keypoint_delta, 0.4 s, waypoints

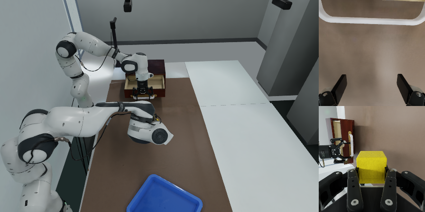R -31 848 841, -9 59 80, 9 81 -59, 44. L -118 942 1176, 2 97 -24, 100 0 7, 87. Camera 1111, 0 65 76, 100 0 0

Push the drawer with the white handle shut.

R514516397506593424501516461 L500556531500506572490505579
